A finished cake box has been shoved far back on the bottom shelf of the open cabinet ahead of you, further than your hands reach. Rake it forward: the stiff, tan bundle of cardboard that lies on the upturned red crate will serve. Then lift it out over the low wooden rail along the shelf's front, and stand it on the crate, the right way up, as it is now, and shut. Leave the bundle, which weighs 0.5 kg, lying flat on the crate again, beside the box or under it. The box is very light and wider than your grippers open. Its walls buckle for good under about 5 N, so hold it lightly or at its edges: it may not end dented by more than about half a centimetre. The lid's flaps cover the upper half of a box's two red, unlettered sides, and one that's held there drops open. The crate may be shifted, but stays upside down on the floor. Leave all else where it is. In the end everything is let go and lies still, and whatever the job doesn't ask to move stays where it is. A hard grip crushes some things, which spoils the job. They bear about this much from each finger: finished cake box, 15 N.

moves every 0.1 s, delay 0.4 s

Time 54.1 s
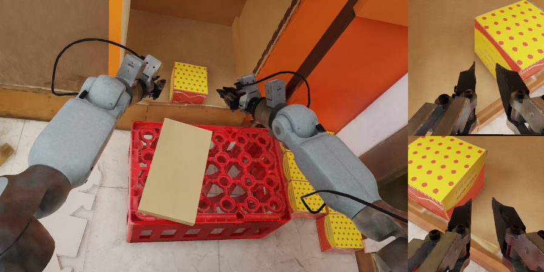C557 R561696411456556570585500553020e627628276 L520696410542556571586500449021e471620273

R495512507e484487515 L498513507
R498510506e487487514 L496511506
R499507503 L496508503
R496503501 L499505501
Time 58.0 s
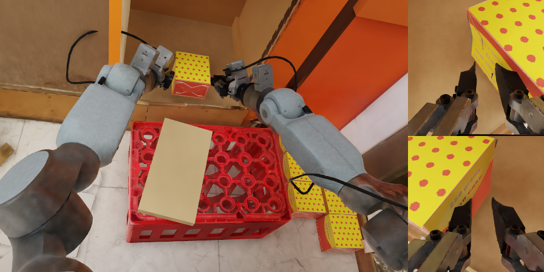C557 R555693418457557570585500553019e620622285 L524694417541558571586501450020e479617280

hold
hold
hold
R498496496 L500495496
R498492492 L500491492
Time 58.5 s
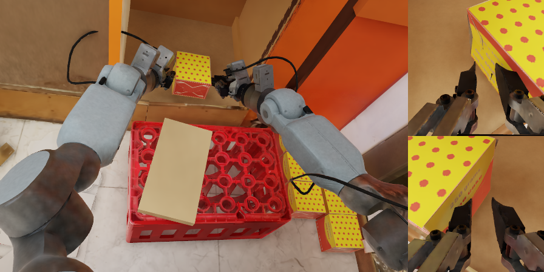C557 R555693418457558570585500553019e620622284 L524693417541557571586501450020e478617280

R497488491 L501488490
R498486491 L502488489
R498485490 L501486488
R498485489 L501486487
R498484488e518501494 L501485487
R499483487e520499495 L502485486
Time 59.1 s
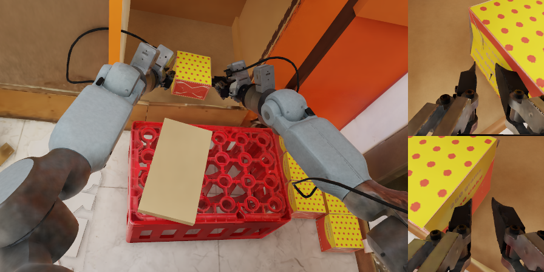C557 R555690415457558569585500552019e623624282 L524690414541557571587501450020e474618277

R498483485 L501484485
R497484484 L500484484
R497485483 L500485482
R498485482 L501486481
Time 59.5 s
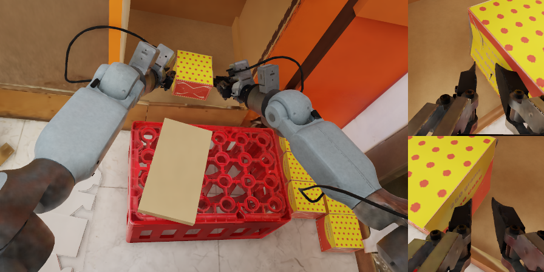C557 R555684409457558570585500552019e630626278 L524684409541557571587501450020e467619271

R497488479e517501491 L500490477
R497490477e518500491 L499492475
R496495473 L499496472
R496498470 L499497470
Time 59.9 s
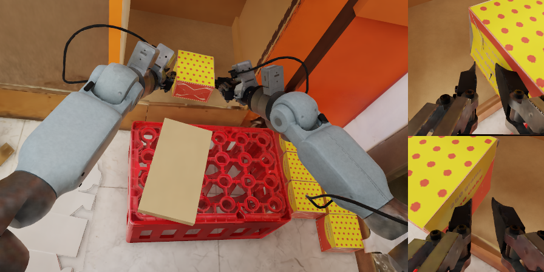C557 R554678402457558570585500552019e636627274 L523678402541557571587501450020e460620264

R495500467 L498499467
R496499466 L499499466
R496500465e517501484 L499501464
R497501464e519499486 L500502463e480492475
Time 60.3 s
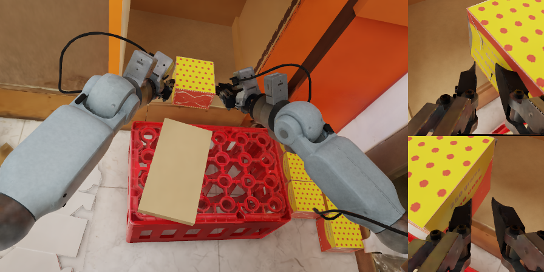C557 R553675392457558570585500552019e642628269 L522676392541557571587501450020e454620256

R498503464 L501503463e481491476
R499505463 L502505462
R500506463 L503507461
R499504466e516497486 L502505465
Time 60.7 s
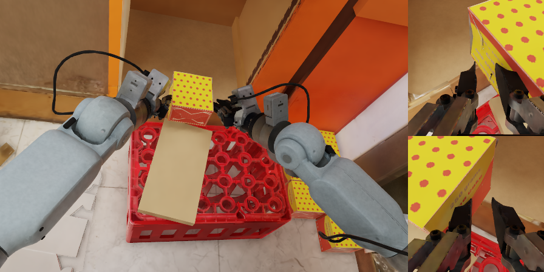C557 R551675378457557570585500552019e647631261 L521676378541557571587500450020e447620245

R499503478e513494496 L502502477
R499505483 L501505482
R499507484 L500507484
R500509484 L500510483
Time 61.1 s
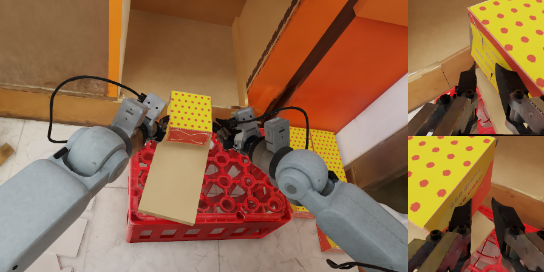C557 R552678364457558570585500552019e652631254 L521678364541557571587501450020e441617237

R500507489e507495501 L501507488
R500506493e507494505 L501508490
R500506495 L500509492
R500505496 L500510492
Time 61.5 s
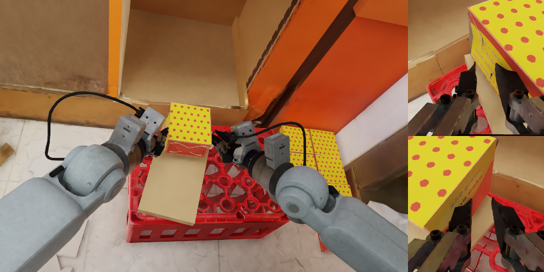C557 R551680358457558569585500552019e656630251 L521680358541557571587500450020e439617232

R500505497 L500510493
R500507497 L500510493
R501507497e503496504 L500510493
R501507497e504495505 L500510494
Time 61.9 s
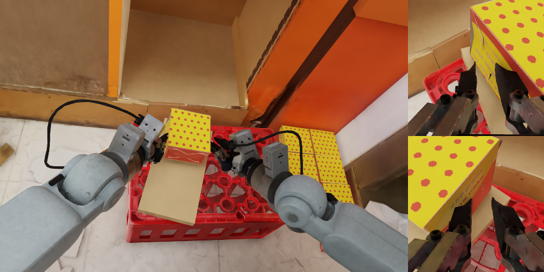C557 R551682356457558570585500553019e658629251 L521681356541556572587501450020e439617230

R501504499 L500508495
L500505496
L500504496
L500504497
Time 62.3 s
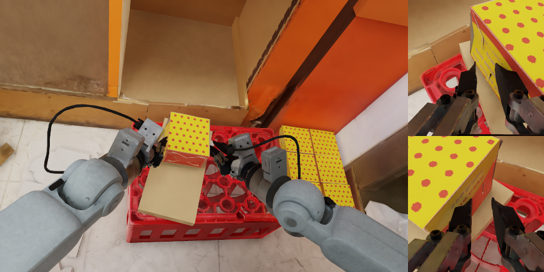C557 R551685354457558569585500553019e658629251 L521684355541556572586501450020e439617230

L500504497
L500504497
L500503498
L499502498
hold
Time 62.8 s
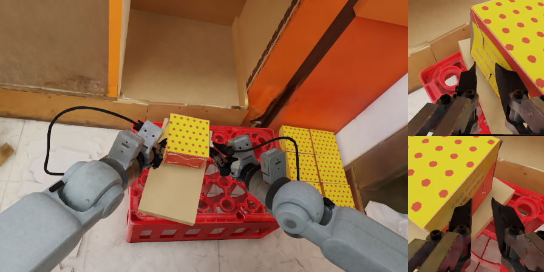C557 R551685354457558570585500553019e659628252 L521684354541557571586501450020e439617229

hold
hold
hold
R507500500 L493500500
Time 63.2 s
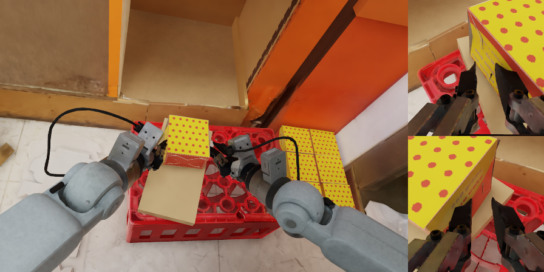C557 R552685354457557570585500553019e659628252 L521685354541557571586501450020e439617229

R514500500 L485499500
R521488494 L479487493
R526477487 L475475488
R524469483 L478466485
R521467481 L481463483
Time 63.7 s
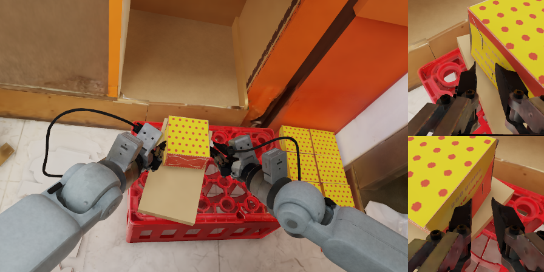C557 R553684354456557569584501554019e661626251 L520685353542557570586500448020e437614228

R521466480 L481462483
R522465480 L481462483e482464481
R514479489 L488477491e491480487
R506493498 L496491499
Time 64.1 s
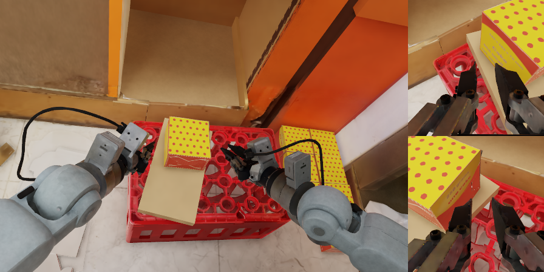C557 R561673347456557569585501553019e670621246 L511675345542558570586500449020e430604222

R504502500 L498498502
R505503501 L497498503
R505502501 L497498503
R505502501 L497499502
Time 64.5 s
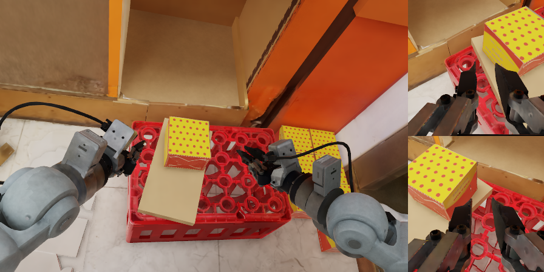C557 R565664342456557569585501553019e676616243 L507666340542557570586500449020e425595217

R504502501 L498500501
R502501501
R502501501
hold
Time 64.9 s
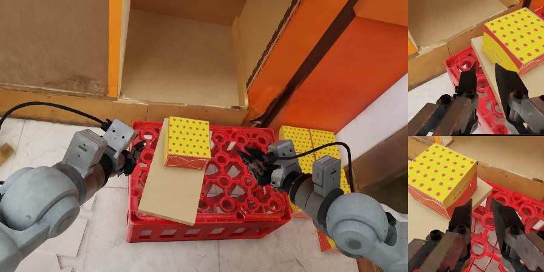C557 R565664342456557569585501553019e676616243 L507665341542557571586500449020e425595217

hold
hold
hold
hold
